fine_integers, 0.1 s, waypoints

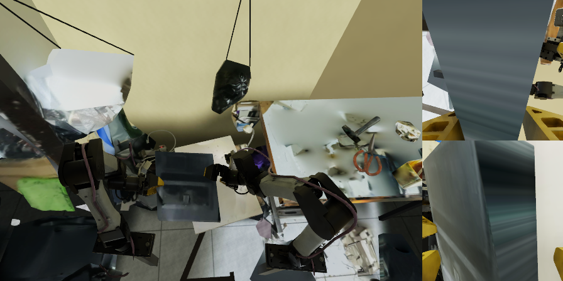R 265 0 51, 24 74 -63, 10 -66 -74, 94. L 221 221 18, 13 -93 -34, 7 -34 94, 43. Camera -130 4 916, 55 2 -83, 8 -100 2
26512,28,5126,-22688,108,-3357,9440,22060,22068,1765,19139,1550,839,4338

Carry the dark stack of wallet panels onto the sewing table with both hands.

26565,820,4917,-22590,114,-3456,9440,21921,22045,1439,18859,1531,809,4151
